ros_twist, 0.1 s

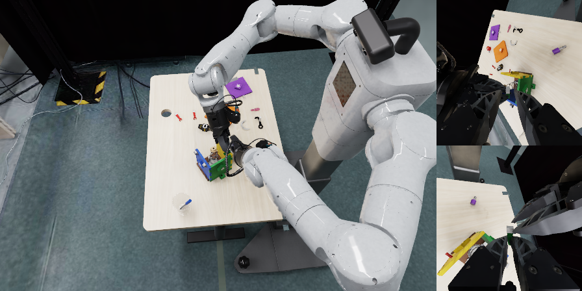R 365 -9 207, -22 61 -76, 30 78 54, 7. L 337 8 228, 22 -62 -75, -45 62 -64, 23. Camera 428 470 1071, -4 -50 -86, -100 9 0

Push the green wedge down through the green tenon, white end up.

right_twist: {linear: {x: 0.000, y: 0.000, z: 0.000}, angular: {x: 0.00, y: 0.00, z: 0.00}}
right_gripper: {position: 0.000}
left_twist: {linear: {x: 0.000, y: -0.012, z: -0.010}, angular: {x: 0.00, y: 0.00, z: 0.00}}
left_gripper: {position: 0.024}
